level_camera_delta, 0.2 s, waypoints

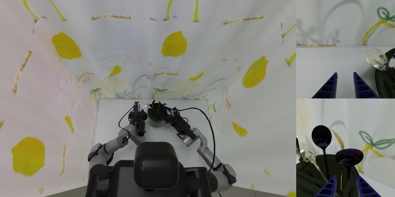R 125 1077 407, -55 25 80, 83 8 55, 30. L -51 1071 396, 8 59 80, 100 -8 -4, 26. Camera 1299, 1 91 41, 100 -1 0

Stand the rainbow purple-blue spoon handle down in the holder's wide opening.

R510495484500500500501 L500500500500500500499
